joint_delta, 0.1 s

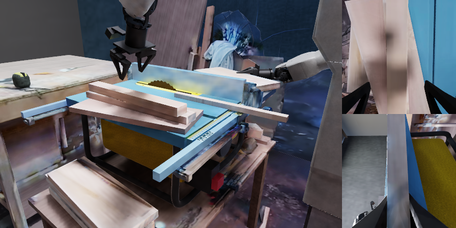R joints 10 -46 16 79 -119 -29 31, 536 -363 334, 81 59 -4, -4 -2 -100, 25. L joints 66 68 -88 -108 128 32 -49, 561 300 455, 34 -8 -94, 5 -99 10, 80. Camera -21 783 617, 61 -70 -37, -75 -66 0

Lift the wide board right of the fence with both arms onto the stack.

R499500500499500498501475 L500500500500500500500501
